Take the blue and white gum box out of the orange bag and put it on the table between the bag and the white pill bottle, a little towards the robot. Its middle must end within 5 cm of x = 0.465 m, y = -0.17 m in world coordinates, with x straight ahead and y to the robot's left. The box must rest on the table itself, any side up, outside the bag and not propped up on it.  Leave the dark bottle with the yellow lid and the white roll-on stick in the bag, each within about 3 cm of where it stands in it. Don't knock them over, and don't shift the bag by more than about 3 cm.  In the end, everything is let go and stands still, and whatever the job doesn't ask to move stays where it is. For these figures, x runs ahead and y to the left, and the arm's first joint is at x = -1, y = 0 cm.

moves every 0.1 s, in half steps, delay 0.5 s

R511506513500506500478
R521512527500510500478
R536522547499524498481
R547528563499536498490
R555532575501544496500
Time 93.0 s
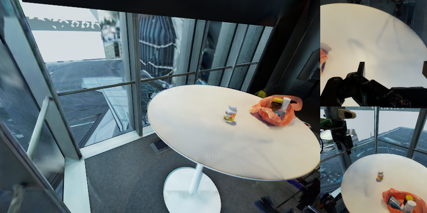C530 R608526336501600502416501445086e672446233

R560534582501548496500
R547524569501538496500
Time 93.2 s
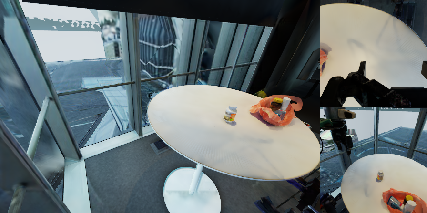C530 R609526336501600501416501446076e671446233

R546522571501538496500
R547522575501540496500
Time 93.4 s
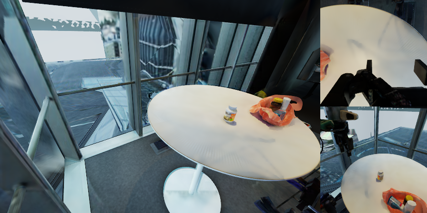C530 R612528339501600501412501453066e670445234

R541516569501534497500
R547520573501538496500
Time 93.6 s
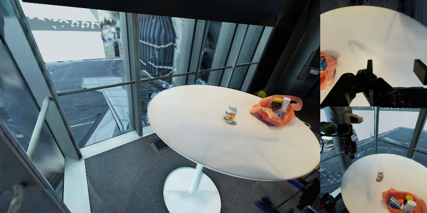C530 R617531344501600500407501463066e668444237

R550522578501540496500
R545520568501536496500
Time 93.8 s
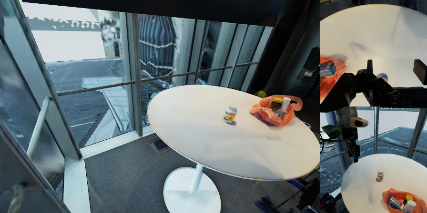C530 R620534348502600500404502472066e665443240

R548522573501538496500
R552524576501540496500
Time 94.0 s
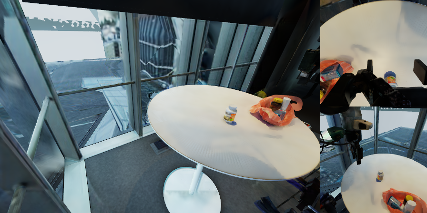C530 R624536353502600499401502483066e663442244

R545520568501534496500
R548524573501536496500
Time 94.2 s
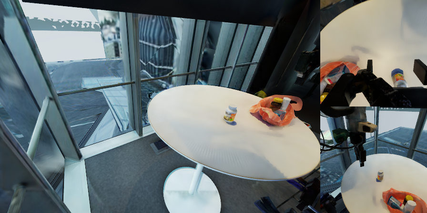C530 R627538358503600499400503493066e662442247

R550528577500540494500
R543524568501536496500
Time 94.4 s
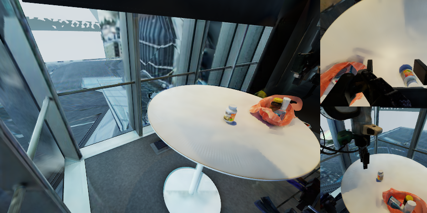C530 R630539361503600498400503500066e661441250

R547528573499538496500
R552532576499540496500
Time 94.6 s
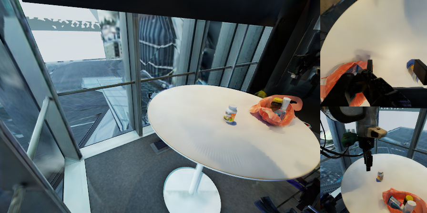C530 R633541365503600498400503509066e659441254

R545528568501534496500
R545534570501538496500
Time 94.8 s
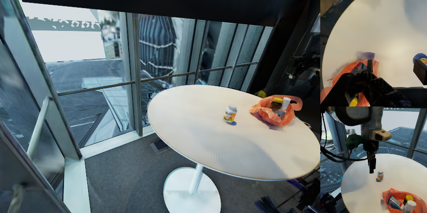C530 R637543369503600498402504518066e658441259

R546540571499540496500
R539534563499536496500
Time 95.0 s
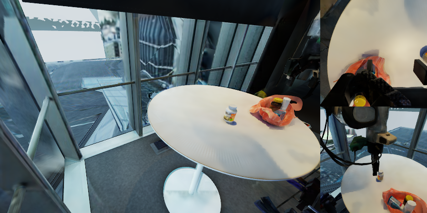C530 R641546374504600497405505529066e657441264

R543540568499538496500
R543546570499542496500
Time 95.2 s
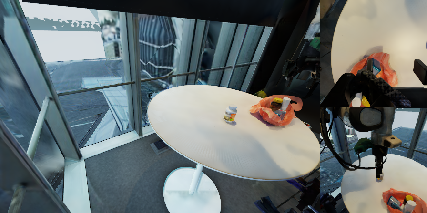C530 R643548377504600496407505536066e657441268

R535540562499536498500
R535548562499538498500
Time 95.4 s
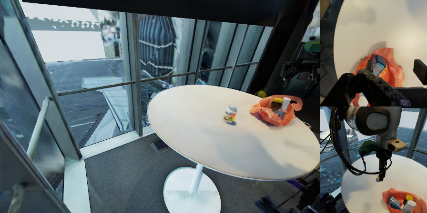C530 R646551381504600496411506544066e656442273

R532550559500538500500
R528546554502536499500
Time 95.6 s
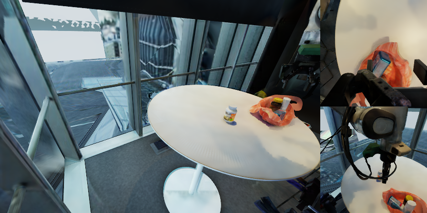C530 R650555386505600494416508554066e655443279

R524542549502534499500
R520536542500532500500
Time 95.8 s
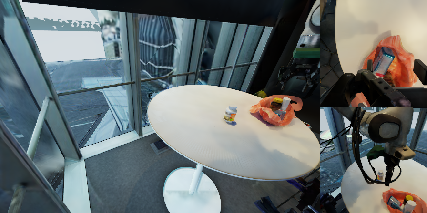C530 R653557389506600494420509560066e655444283

R515530535500528500500
R512526532500526500500
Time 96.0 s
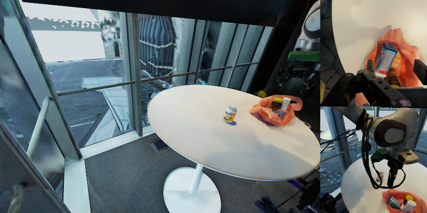C530 R655561392506600493426509567066e654446287

R510518526502520499500
R507514523503514501500
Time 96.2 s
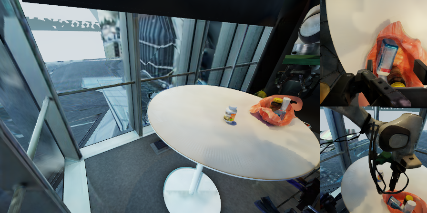C530 R657565395506600493432509573066e654448291

R507512521503512501500
R507512521501512502500
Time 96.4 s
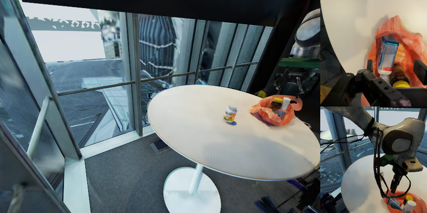C530 R659568397506599491438510578066e654450295

R509514520501512502500
R509516520501510502500
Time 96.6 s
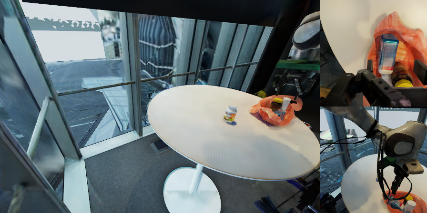C530 R659569398506599491441511580066e653450296

R505512517503508501500
R505508515503506501500
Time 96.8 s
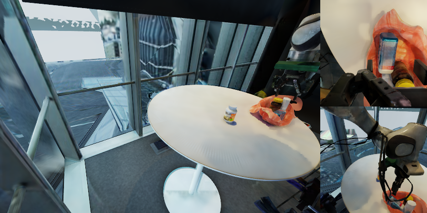C530 R660571399506599491443510582066e653451298

R502502512
R502498512
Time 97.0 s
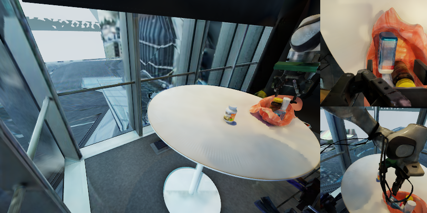C530 R660571399505599491445510583066e653451299

R501498510
R501498510
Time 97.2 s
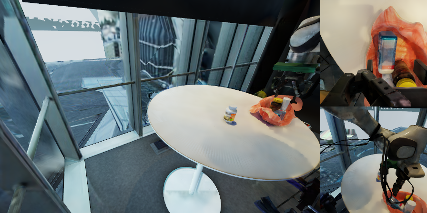C530 R661573400505599491446510583066e653452300

R502498508
R502500506
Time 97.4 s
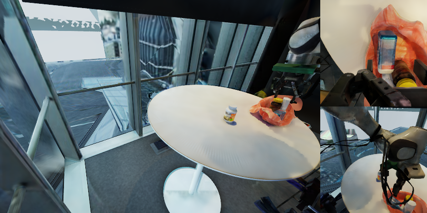C530 R661573400505599491446510583066e653452300

R501502504
hold
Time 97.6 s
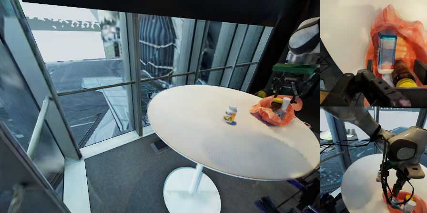C530 R661573400505599491446510584066e653452300

hold
hold
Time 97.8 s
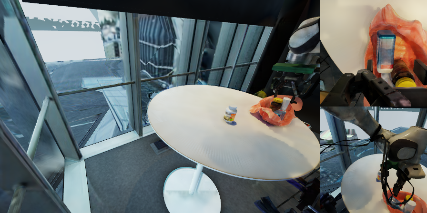C530 R661573401504600492447509584066e653452300

hold
hold
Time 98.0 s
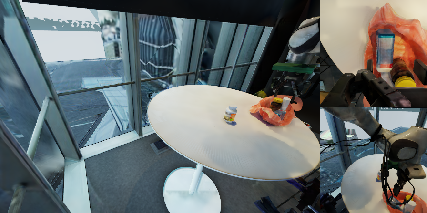C530 R661573401504600492447509584066e653453300

R501520496497500499500
R503544491
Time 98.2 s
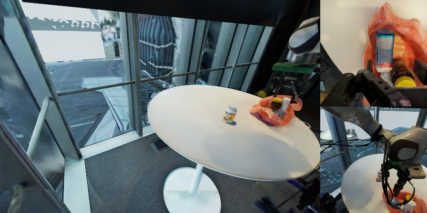C530 R661573401504600492447509585066e653453301

R505572488497502497500
R506584486
R505578484
R505566484497500499500
R504552486
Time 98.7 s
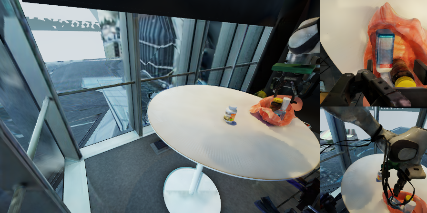C530 R661574401505600491447510585066e653453302

R504540486
R502532487
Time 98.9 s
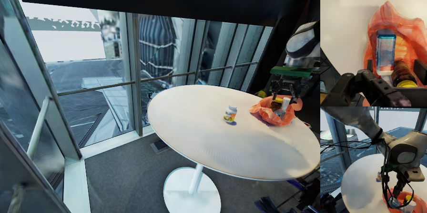C530 R662582401506599490448511585066e652455305

R502526487
R502522487
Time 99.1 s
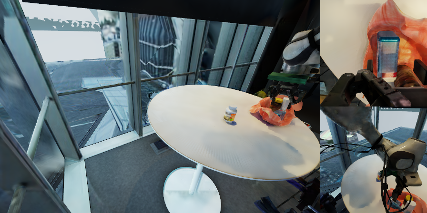C530 R662586400506599490448512585066e652457307

R500520487
R500520487
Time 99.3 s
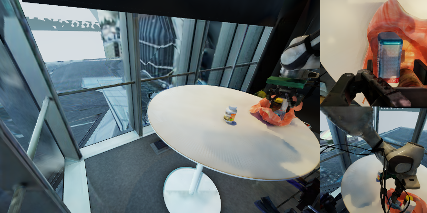C530 R662590400506599489448512585066e652458308

R500520487
R500518487
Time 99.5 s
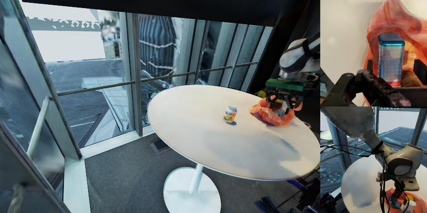C530 R662593400506599489449512585066e652459310

R501512489
R501506489
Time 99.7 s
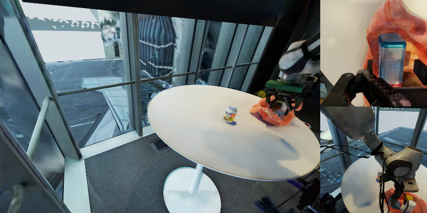C530 R663594399506599490449512585066e652459310

R499502490
R499500490
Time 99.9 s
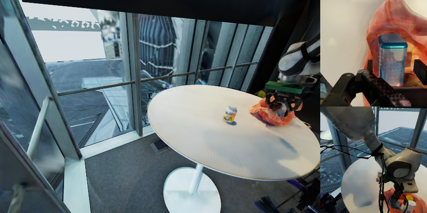C530 R663595399506599490449512585066e651460311

R499500490
R499500490
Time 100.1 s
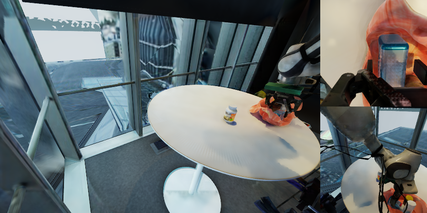C530 R663596399506599490449512585066e651460311

R499498492
R498496494
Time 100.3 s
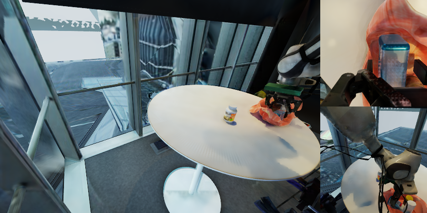C530 R663596399506599489449512585066e651460311

R498494494
R497494497
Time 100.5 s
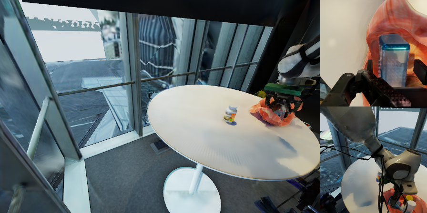C530 R663597399506599490449512585066e651460311

R497494497
R497494499
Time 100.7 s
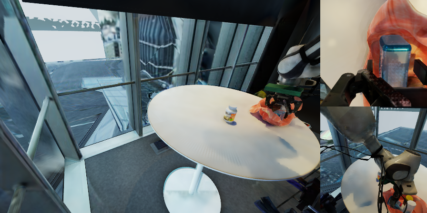C530 R663597398506599489449512585066e651460311

R497496499
hold
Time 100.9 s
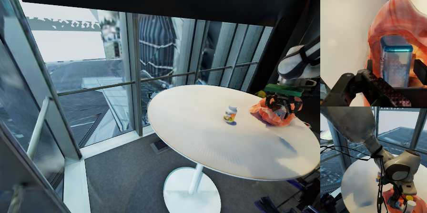C530 R663597398506599489448512585066e651460311

hold
hold
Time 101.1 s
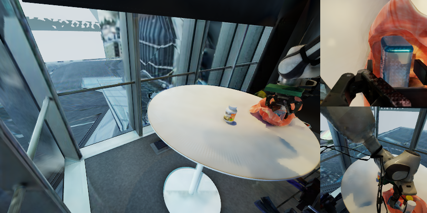C530 R663597398506599490448512585066e651460311

hold
hold
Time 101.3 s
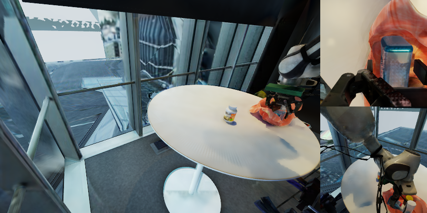C530 R663596398506599490448512585066e652460310

R500502500498502501460
R500502500498502501460
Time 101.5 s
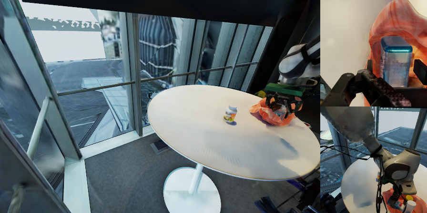C530 R663596398506599490448512585066e652460310

R502502499497500499460
R502502499497500499460
R500502500497500499460
R500502500497500499462
